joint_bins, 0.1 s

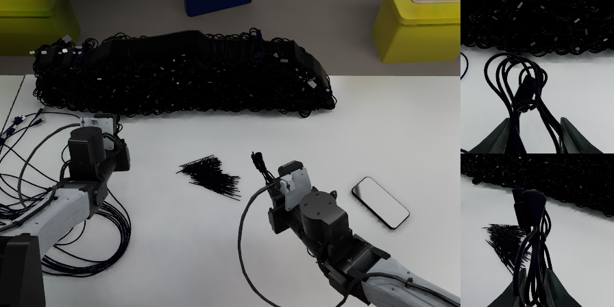R joints 40 82 42 17 11 5, 349 -59 175, 81 44 -39, 47 -88 0, 15. L joints -1 102 56 11 -4 -3, 488 316 113, 83 6 -56, 8 -100 0, 38. Camera 25 27 850, 51 1 -86, 1 -100 0

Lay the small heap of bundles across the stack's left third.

124 143 143 133 138 127 0 142 133 138 133 149 137 0
